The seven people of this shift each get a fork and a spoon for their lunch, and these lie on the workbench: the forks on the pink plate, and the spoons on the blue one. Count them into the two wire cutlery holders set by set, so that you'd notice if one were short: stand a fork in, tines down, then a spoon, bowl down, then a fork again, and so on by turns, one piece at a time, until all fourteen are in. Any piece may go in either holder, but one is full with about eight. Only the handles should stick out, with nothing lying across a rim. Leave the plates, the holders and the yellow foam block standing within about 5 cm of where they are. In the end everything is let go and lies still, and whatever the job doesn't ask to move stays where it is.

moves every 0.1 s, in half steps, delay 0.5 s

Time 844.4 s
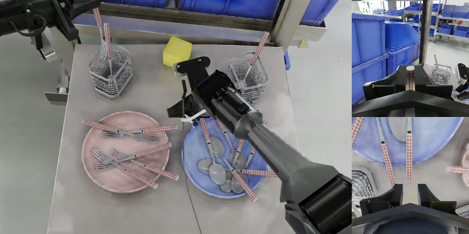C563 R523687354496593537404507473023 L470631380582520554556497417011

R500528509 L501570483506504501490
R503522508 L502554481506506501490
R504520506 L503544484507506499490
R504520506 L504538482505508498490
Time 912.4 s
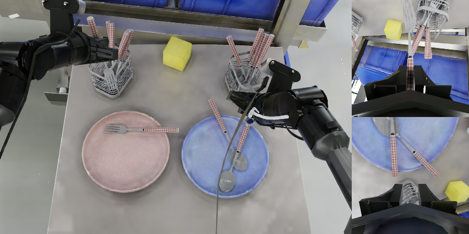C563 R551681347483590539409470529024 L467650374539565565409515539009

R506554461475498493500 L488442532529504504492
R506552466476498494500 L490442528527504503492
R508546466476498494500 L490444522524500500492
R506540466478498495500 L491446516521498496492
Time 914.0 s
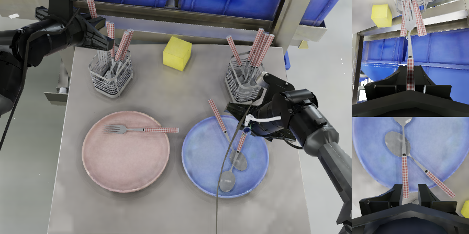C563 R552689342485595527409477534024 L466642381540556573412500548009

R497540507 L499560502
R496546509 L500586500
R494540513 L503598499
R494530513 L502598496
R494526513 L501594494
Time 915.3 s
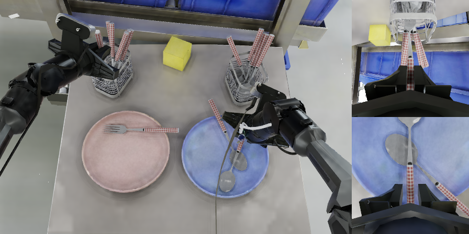C563 R552701343487596525408479534024 L466666380540553575412499547009

R495498507505500504477 L502520475491506500518
R495498507505500504477 L496512459489508500500
R498498505503500503491 L494490440490510502500
R498496505503500503492 L498470429489514504500
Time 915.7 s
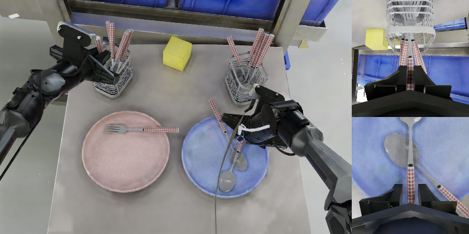C563 R552704343487596525408479534024 L465670381538552576411498546014

R498496505504502502492 L504484443488514503500
R500474504509502500492 L531508450485524509500
R500450504512502497492 L554528456485532515500
R500422509522500494492 L569534458486538518500
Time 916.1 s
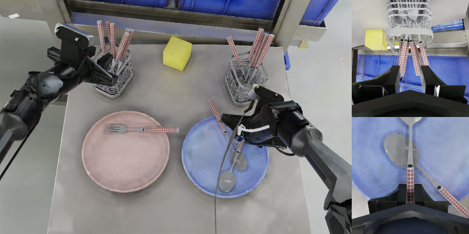C563 R551704343487596525408479533010 L463668378538552577411498545032

R503406512530498491492 L573532463487540518500
R503414512528498491492 L560532468486534516500
R505416524532496492492 L558540469486534518500
R505414537536492492492 L558544467485536520500
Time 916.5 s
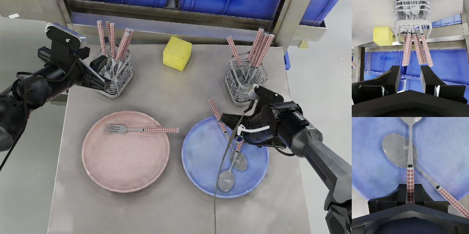C563 R551702344486595527409477533010 L465663371541554573415495552032

R504424541534492493492 L553544469486532518500
R502416549539490495492 L552544466487532518500
R502408555542488494492 L554544463487534518500
R501414551539490495492 L548542465488530517500
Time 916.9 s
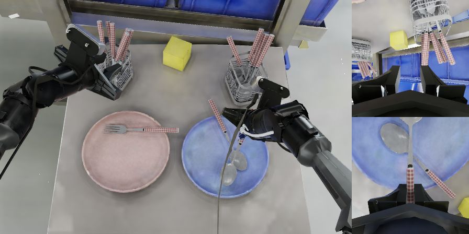C563 R551690345489591540407477529010 L474662368548558565424490565032

R505406553543488493492 L547544462486532518500
R509398554547488492492 L548544460487534520500
R507404549543488493492 L543542462487530518500
R506396551544488493492 L543544458487532520500
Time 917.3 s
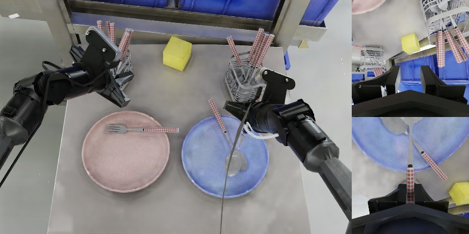C563 R552681350489584552406475521010 L481664365552563557435485575032

R506390551549488493492 L544544456486534522500
R506398546544490493492 L538542460485530520500
R504390545549488493492 L537544455487532520500
R504382545552488490492 L537546451486534522500
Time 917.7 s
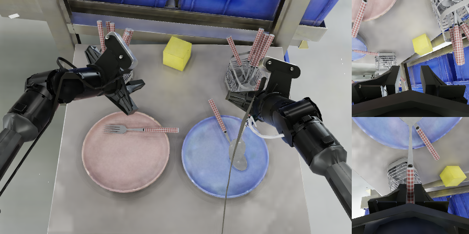C563 R552671355488575565404475512010 L488666361554568549448481583032

R503394538547490492492 L530542457487528518500
R500388539551488494492 L530544452486530522500
R497380540555488494492 L532546448487534525500
R496380544562484493492 L534550443487538529500
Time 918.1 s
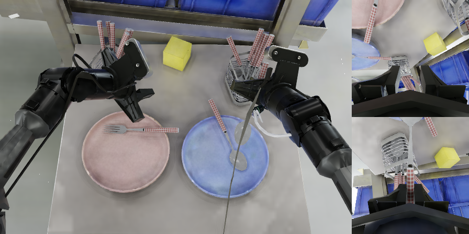C563 R553662360487564575403476503010 L493668358554573541461478589032

R493384545564482493492 L534552438486540531500
R493402541559482495492 L529558445485536528500
R494420534553482495492 L523562453487530525500
R492438529544484493492 L516562459487524520500
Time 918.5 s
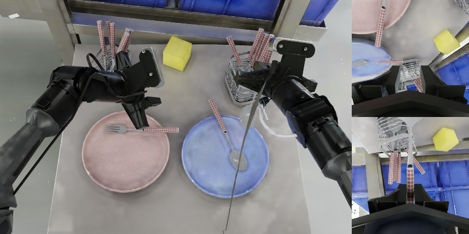C563 R554652365485550585402480495010 L499670354552578534476476594032

R491450525535484496492 L512558464487520518500
R491454520532486497492 L507552468486516516500
R492456518531486499492 L504548471488512512500
R491458516531486499492 L501546474487508510500
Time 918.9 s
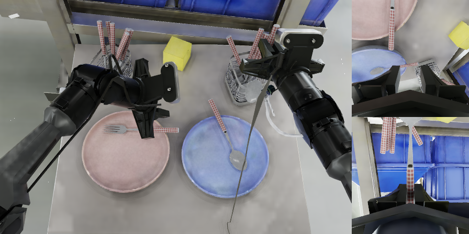C563 R555641371480528594402486483010 L505674348547585525495475597032

R494458515529488500492 L500546476487508510500
R494458513529488498492 L500552476487508510500
R493456512529488500492 L501552474487508510500
R492456508524490500492 L499546473487506510500
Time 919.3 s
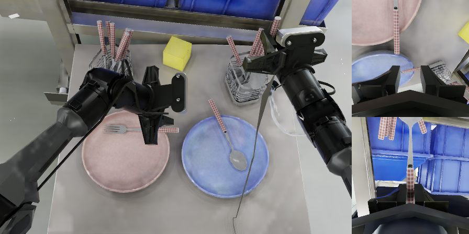C563 R555640374476518595403493477010 L507678347545587522502475597032

R490456502519492502492 L499540473487506510500
R489456500516494503492 L496536474487506510500
R489458500515494505492 L496534474487506510500
R492458499515494505492 L496534474488506508500
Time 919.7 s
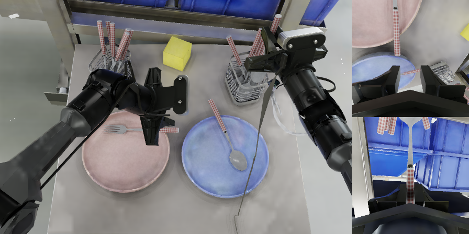C563 R556641377472511595404496473010 L507680347545587521504474597032

R492456499515494505492 L496532474488506508500
R492462499514496504492 L494528478488504508500
R494470499509498504492 L495522482490504507500
R498478499505498502492 L497512488494502504500
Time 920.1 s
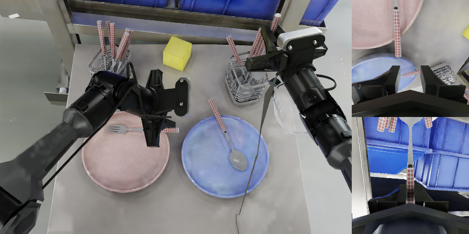C563 R556641377471510595404498471010 L508681347544587521504474597032

R500486500 L497506492
R500492500 L499502497
R501496498
hold
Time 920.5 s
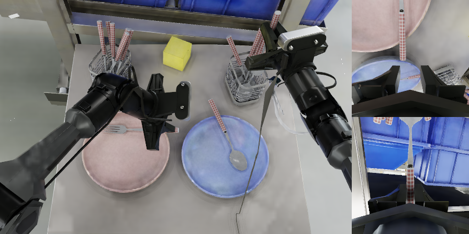C563 R555637377469505595405499469010 L508685344542589517506479598032

hold
R503526499 L505516504
R502556501 L512536507
R504584500 L514544508
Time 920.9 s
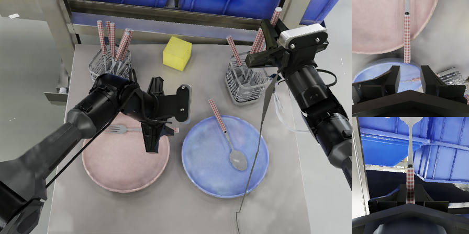C563 R554636377468503595405499468010 L507686344541590515507480598032

R507602503 L514542508
R509606504498504499492 L512532507
R510602502 L512524507
R509600500 L513522506
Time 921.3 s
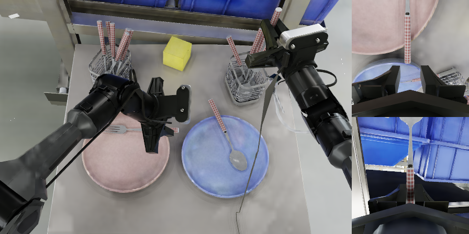C563 R554639377467502595405499467010 L508689344541590515508481598032

R505582498 L511516505
R505568498 L511514505
R506560496 L511514505
R505544498 L509512504
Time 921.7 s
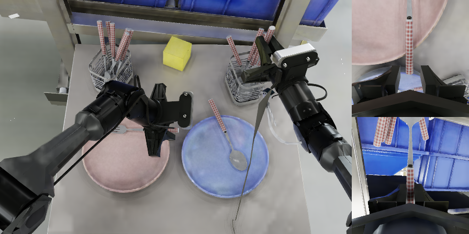C563 R555652377468503595405499468010 L509694344540591515508481598032

R505532498 L509512504
R505520498500502500524 L507508503
R503516497500502500524 L505504502
R506508485498502499517 L504502502502498496469
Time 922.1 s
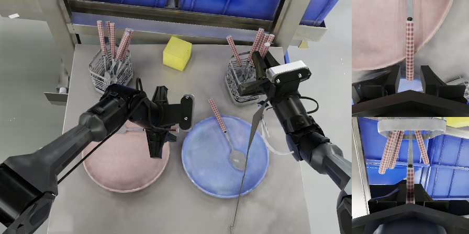C563 R555663376468502595405498468010 L510697345540590515508480598032

R510502472 L504500502502498496469
R514488458 L504498502502498496483
R517472451 L504496502500498496490
R503470453490500493500 L502472501500498491490
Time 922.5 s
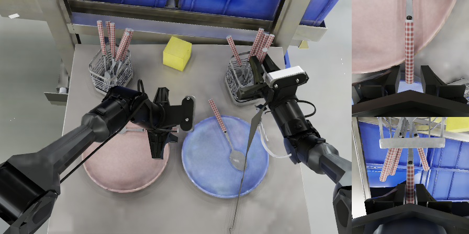C563 R556665376468501595405498468031 L510699345540590515508480598032

R488478458482500487500 L502450501498500486490
R473496468474500484500 L498424505500496480490
R464514478471500483500 L493404510502492475490
R466520487473500486500 L494406515504492476490
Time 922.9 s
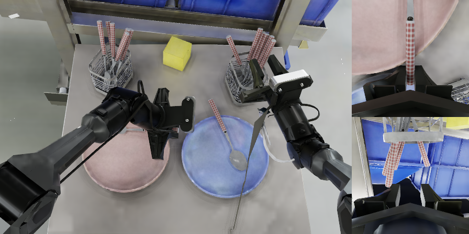C563 R558661372470500595405498470032 L510699345541590515508480598011

R470524493472500485500 L489410530510482478490
R471526496467500485500 L484416546515470480490
R480524496474500489500 L487436538513474486490
R486528498474502489500 L482434547515468485490
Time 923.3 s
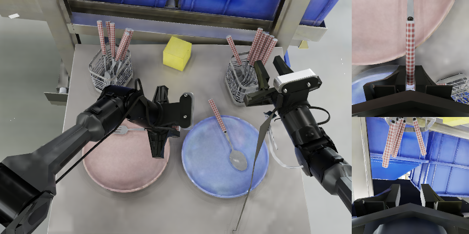C563 R555656366469510595405502469032 L511692345548586515504481598011

R487530501471504487500 L477432553519464487490
R489532504464506486500 L470420563523458484490
R495536507463506486500 L466414566526456481490
R498544505461506485500 L464410563528458477490
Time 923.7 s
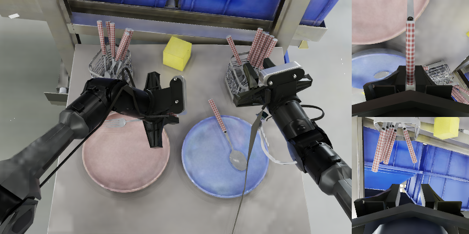C563 R550657366471524592405504469032 L509681349554580525491476597011

R500550504460506482500 L462406562528458475490
R499548502469504486500 L470426548523470482490
R496548498470504484500 L466424548524470480490
R492550494468504484500 L460418550527470479490
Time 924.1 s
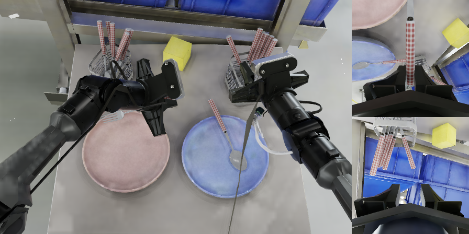C563 R549657367475537589404504472032 L506672356554574541472470591011

R494544493473502486500 L465426546525474483490
R490548489472500483500 L459416548529474480490
R484550486469498482500 L453410547531472479490
R486548487471498483500 L457418542530476481490
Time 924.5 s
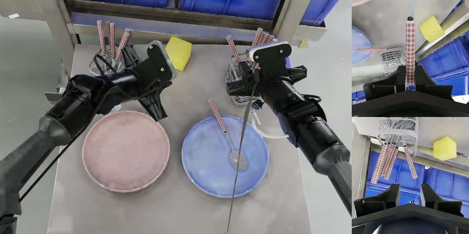C563 R549660368480551584403505474032 L502663362552565556454466582011

R482550481470496480500 L451412542531476479490
R476554476470496480500 L446406542534476478490
R480550476471496481500 L453412538533478480490
R477552472472494479500 L446408537536478479490
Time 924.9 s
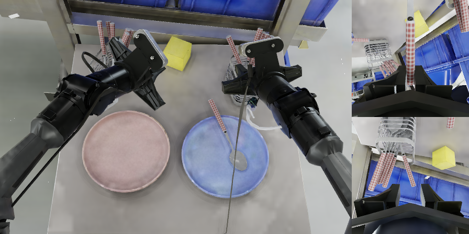C563 R547663368484561578403506475032 L497656367549555567440466572011

R474554469471492476500 L438404536538480478490
R480550471473494477500 L444410532536482479490
R480558467469492475500 L442406533537484475490
R480560465470492474500 L442408531538486473490
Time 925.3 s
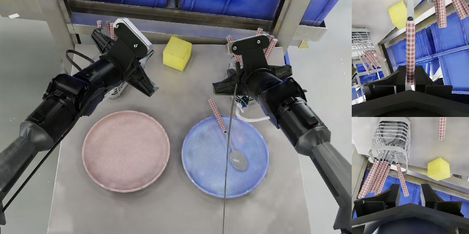C563 R542667366486571569404508472032 L489647372544543579426467559011

R486558468474494475500 L451416526537488477490
R491560470476494476500 L457420523535494476490
R496558474479494478500 L463424519535498476490
R503556477481496478500 L469426515535502476490
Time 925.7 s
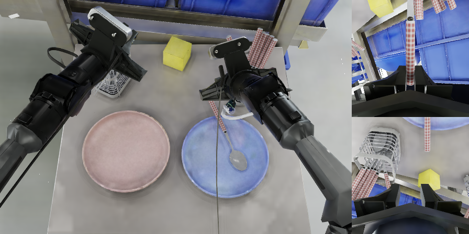C563 R536671364487578562406510468032 L481641376539532586418470549011

R508548477483496479500 L481434509530504483490
R513544482487498481500 L489442506528508482490
R516540483488498482500 L494448504525510483490
R517540486488498482500 L495454502524512480490
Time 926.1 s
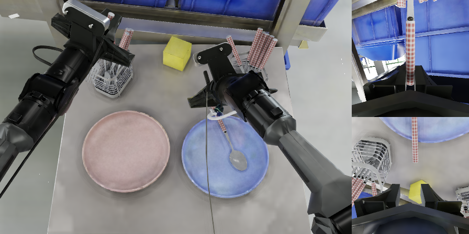C563 R531677361490584554407512464032 L473635380536518592411477539011

R517540486489498484500 L497460503522512481490
R517538486489498484500 L499464502519512487490
R517530486491498485500 L503472499518518479490
R518528484491498485500 L503478497517526472490
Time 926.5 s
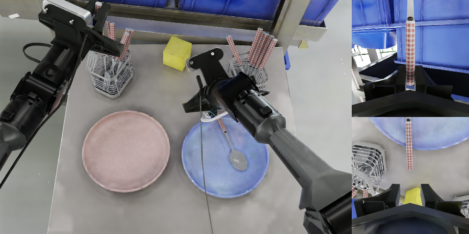C563 R529681361491585551408513462032 L469631381537506593408484537011

R519524482491498485500 L506480496514524478490
R519524482491498485500 L509480495512518488490
R519524482491498485500 L510476493511510496490
R519524482491498485500 L510474493512508499490
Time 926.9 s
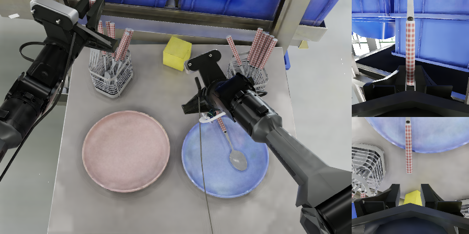C563 R529684361492586550409514462032 L467629382540499592408492539011

R518522484492500488500 L509476495512506499490
R515518487493500490500 L509476495512506499490
R509510491496500494500 L506480496509506500490
R504504495 L503486497506504501490
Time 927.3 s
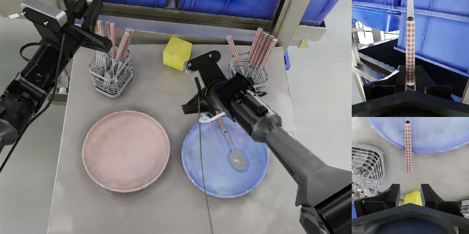C563 R529684361492586550409514461032 L466630383545493589411500546011

L500490500
L500492500
L497494501
L497496501
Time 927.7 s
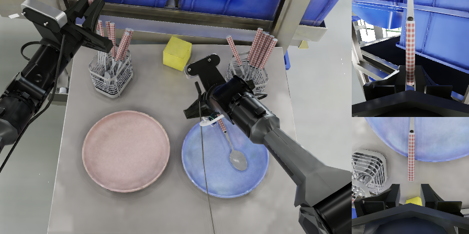C563 R531686359496588548410518460032 L467628382548490587412499548011

hold
hold
hold
hold
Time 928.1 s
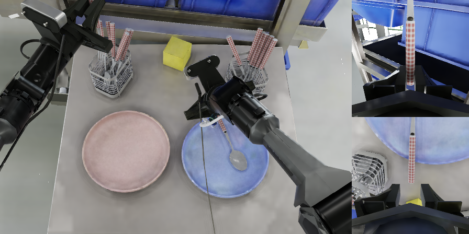C563 R531686359497588547410518460032 L468627382549489587413497549011

R499520506 L500530500
R499540513 L501558503498498499490
R497544516 L502584501
R496540518 L500598500
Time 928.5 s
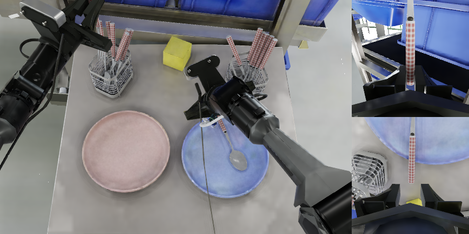C563 R531686359497588547410518460032 L467627382549488587413498549011

R498528519 L502596495
R501522518 L504592491
R502520516 L507588490
R501516513 L507568490
R501514512 L507556490
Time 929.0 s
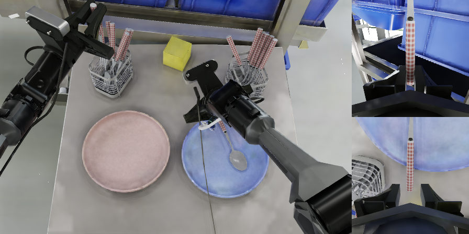C563 R531693359498589546410519460032 L468637382548489587413499548011

R501512512 L507548490
R501510512 L507534490
R501508512 L507522490
R501504512 L506508492504500500522
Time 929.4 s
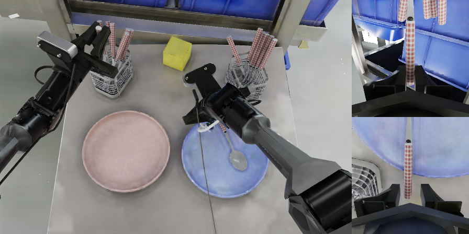C563 R531697361498589546410519460032 L468653381548490587412499548011

R502500510 L506504492504500500522
R500498509501502503468 L499496482503500499517
R500496509501502503468 L495490472
R500496509503502503483 L489478460
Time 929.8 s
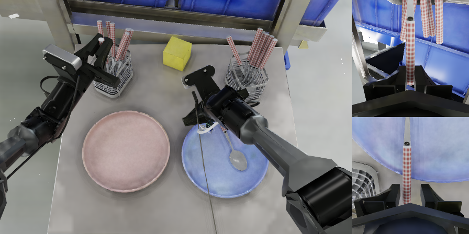C563 R531700361498589546410519460032 L468659381548490587412499548013

R501494507503502503491 L483464453
R501470507508502506491 L478454446
R499446506512500507491 L476452441
R498418505521500512491 L477462444497502503540
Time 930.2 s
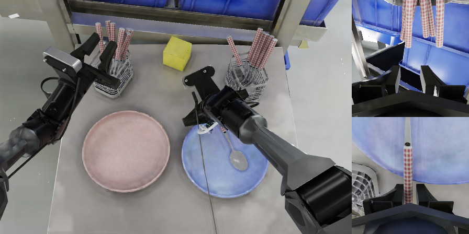C563 R531701361498589546410519460011 L468659380548489587412499548032

R498400505528498517491 L480474447496502505540
R497402507529498517491 L483490455494502504539
R498404510529498517491 L484500462492500503519
R497402512531496518491 L486504468493500501507
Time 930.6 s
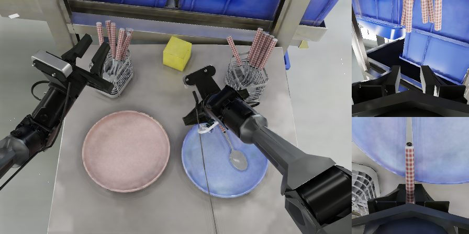C563 R532699362497588547410518461011 L464650373547486587412499547032

R496398514533496519491 L487506470493500501500
R496394514533494519491 L492514479493500501500
R494394513533494519491 L496518489493500501500
R495392511535494520491 L499524497493500501500
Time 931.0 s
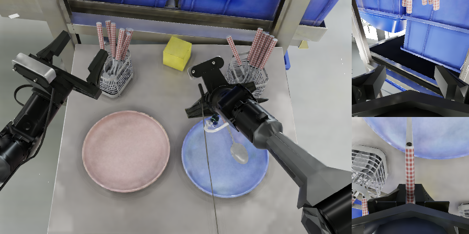C563 R532685363490581558408516463011 L461643365548486587412498548084

R492420508526496516491 L500526500493500501500
R493418506528494517491 L500524500493500501500
R496412505529494517491 L498524499493498501500
R498396505535494520491 L499520502493498501500
